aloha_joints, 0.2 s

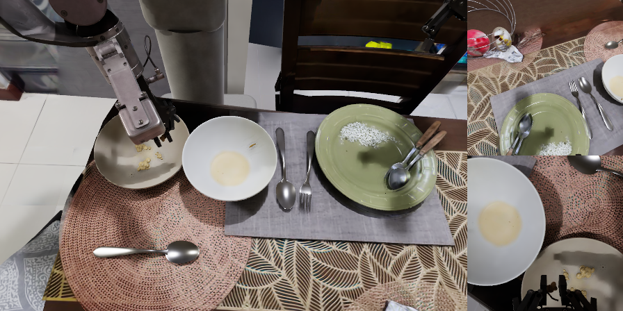R joints 76 38 -94 -122 141 26 -69, 320 -28 111, 23 22 -95, 43 -90 -10, 15. L joints 78 50 -94 -126 -46 60 -57, 261 434 271, 52 -23 -82, -39 -92 1, 71. Camera 585 92 552, -46 3 -89, 1 100 3
[1.365, 0.874, -1.643, -2.199, -0.796, 1.045, -1.003, 1.00, 1.330, 0.660, -1.645, -2.126, 2.466, 0.449, -1.204, 0.21]

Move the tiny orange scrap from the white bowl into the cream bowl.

[1.365, 0.874, -1.643, -2.199, -0.796, 1.045, -1.003, 1.00, 1.333, 0.763, -1.692, -2.160, 2.404, 0.484, -1.142, 0.12]
